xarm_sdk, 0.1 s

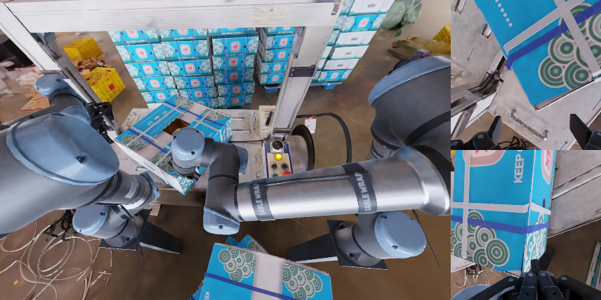R 178 213 188, 21 31 -93, -36 -86 -37, 0. L 366 620 197, 17 9 -98, -83 -52 -19, 87. Camera -115 3 757, 59 7 -80, 7 -100 -4
right.set_servo_cartesian([177.9, 213.1, 188.4, -158.2, -3.7, -24.2])
right.set_gripper_position(0)
left.set_servo_cartesian([365.8, 619.9, 196.7, -168.8, -0.7, -58.1])
left.set_gripper_position(849)

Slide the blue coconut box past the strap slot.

right.set_servo_cartesian([145.1, 267.8, 197.8, -155.2, -1.5, -26.2])
left.set_servo_cartesian([365.7, 619.9, 196.6, -168.8, -0.7, -58.2])
